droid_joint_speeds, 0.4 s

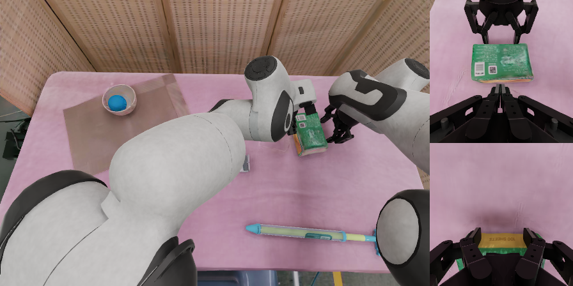R joints -7 42 -9 -96 21 131 7, 644 -389 36, -3 18 -98, -99 -16 0, 68. L joints -28 46 -10 -85 -28 148 25, 622 -244 108, 7 -49 -87, -99 -15 0, 2. Camera 275 -8 762, 37 2 -93, 7 -100 1

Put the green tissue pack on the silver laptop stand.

[0.01, 0.00, -0.01, 0.00, 0.00, 0.00, 0.00, 0.20, 0.01, 0.10, -0.03, 0.00, -0.05, 0.11, 0.03, 1.00]
